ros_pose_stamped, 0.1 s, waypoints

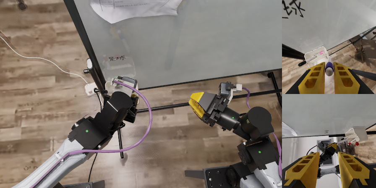R 243 -156 1188, 63 77 -11, -8 -7 -99, 39. L 293 35 1131, 64 -39 -66, -45 -89 10, 15. Camera 61 23 1914, 29 -3 -96, -11 -99 0
right_pose: {position: {x: 0.2433, y: -0.1565, z: 1.1877}, orientation: {x: -0.698, y: 0.257, z: -0.222, w: 0.630}}
right_gripper: {position: 0.0395}
left_pose: {position: {x: 0.2931, y: 0.0349, z: 1.1310}, orientation: {x: 0.891, y: -0.191, z: 0.388, w: 0.137}}
left_gripper: {position: 0.0145}

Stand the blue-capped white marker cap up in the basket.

right_pose: {position: {x: 0.2435, y: -0.1565, z: 1.1869}, orientation: {x: -0.697, y: 0.258, z: -0.222, w: 0.631}}
right_gripper: {position: 0.0396}
left_pose: {position: {x: 0.2933, y: 0.0413, z: 1.1107}, orientation: {x: 0.883, y: -0.261, z: 0.390, w: -0.017}}
left_gripper: {position: 0.0000}
